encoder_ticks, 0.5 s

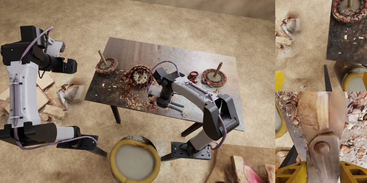R joints 34 96 68 -61 1 -39, 247 -144 72, 2 0 -100, 96 -29 2, 37. L joints 12 77 97 -83 6 12, 278 350 298, 46 0 -89, -2 -100 0, 94. Camera -108 -10 855, 46 2 -89, 7 -100 2
2434,3141,2818,1358,2060,1604,37,2186,2928,3157,1100,2120,2183,94

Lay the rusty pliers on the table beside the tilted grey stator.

2594,3367,3007,1374,2058,1635,1,2186,2928,3157,1100,2120,2183,94
